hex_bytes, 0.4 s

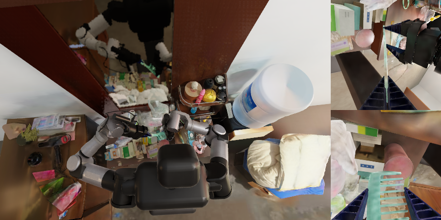R -7 1224 213, -13 99 -10, 39 -4 -92, 59. L -110 1085 185, 61 79 -1, 75 -58 33, 4. Camera 1331, -1 95 32, 100 1 0

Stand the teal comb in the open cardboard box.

8008008008008008003FE8027FB803800800800FFF
